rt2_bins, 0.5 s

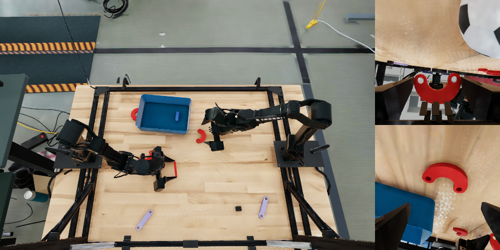R 96 -71 63, 11 56 -82, -97 -12 -21, 80. L -67 71 41, 6 -89 -46, 98 13 -12, 72. Camera -289 18 1036, 40 -1 -92, -1 -100 1

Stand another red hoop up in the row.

0 130 133 123 121 148 103 0 126 132 120 129 107 107 157
